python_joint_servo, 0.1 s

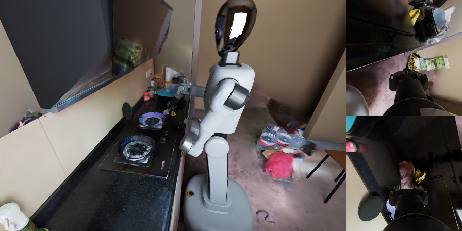R joints -85 49 50 106 147 13 67, 412 -469 40, 49 5 -87, -81 39 -44, 46. L joints 43 -91 62 -77 -99 9 -23, 142 -398 -52, 0 -81 -58, -31 -55 77, 4. Camera 147 849 728, 14 -87 -48, -99 -16 0
right.servo_j([-1.485, 0.851, 0.878, 1.844, 2.559, 0.234, 1.162])
right.gripper.move(0.046)
left.servo_j([0.755, -1.596, 1.081, -1.343, -1.725, 0.151, -0.405])
left.gripper.move(0.004)

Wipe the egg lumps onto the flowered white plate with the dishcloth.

right.servo_j([-1.536, 0.865, 0.917, 1.873, 2.562, 0.213, 1.162])
right.gripper.move(0.001)
left.gripper.move(0.000)
